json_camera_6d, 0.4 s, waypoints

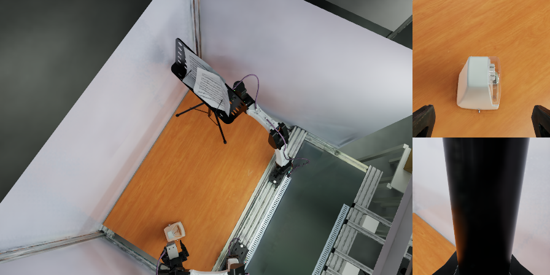R -2 -203 1454, -98 19 -6, -20 -95 23, 17. L -168 555 1402, -23 -46 86, 93 -35 6, 80. Camera 1734, 0 -25 -97
{"right": {"position": [-0.002, -0.203, 1.454], "rotation": [0.010, -0.232, -0.973, -0.197, -0.954, 0.226], "gripper": 0.017}, "left": {"position": [-0.168, 0.555, 1.402], "rotation": [-0.274, -0.815, -0.510, 0.934, -0.353, 0.062], "gripper": 0.080}}

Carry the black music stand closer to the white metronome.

{"right": {"position": [-0.004, -0.203, 1.466], "rotation": [-0.005, -0.259, -0.966, -0.191, -0.948, 0.255], "gripper": 0.000}, "left": {"position": [-0.168, 0.555, 1.401], "rotation": [-0.282, -0.812, -0.510, 0.929, -0.363, 0.065], "gripper": 0.080}}
